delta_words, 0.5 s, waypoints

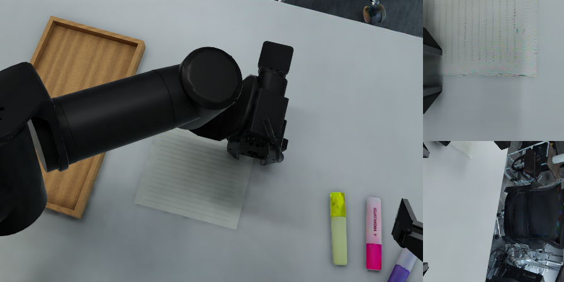R 289 622 123, 1 59 81, 100 2 -2, 107. L 68 821 243, 0 100 0, 97 0 -25, 36. Camera 834, 0 95 31, 100 0 0

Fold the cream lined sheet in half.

L up 6 tipaway 0 close 20
